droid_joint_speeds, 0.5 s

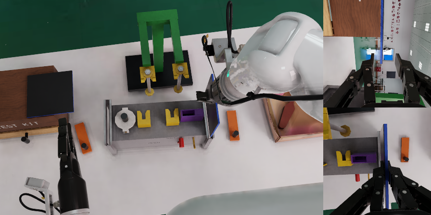R joints 129 -77 -95 64 -91 -81 142, 524 -126 258, 24 0 -97, -1 -100 0, 5. L joints -24 78 33 -57 -58 51 33, 521 271 160, 99 15 -7, 7 0 100, 36. Camera 253 27 980, 34 -3 -94, -8 -100 0

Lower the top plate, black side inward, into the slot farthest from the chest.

[-0.05, 0.00, -0.02, 0.00, -0.03, 0.04, 0.00, 1.00, 0.00, 0.00, 0.00, 0.00, 0.00, 0.00, 0.00, 0.65]
